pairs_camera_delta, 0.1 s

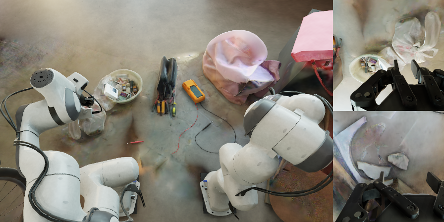R 586 116 1085, -1 47 88, -38 -82 43, 82. L -386 -24 890, -5 22 97, -99 13 -8, 31. Camera 1117, 1 -46 -89

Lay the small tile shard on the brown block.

R: position x=-1 y=+2 z=+2 rotation rx=+0.0 ry=+0.0 rz=+0.1 grip=+1 | L: position x=+0 y=+0 z=+0 rotation rx=+0.0 ry=-0.1 rz=+0.0 grip=-1
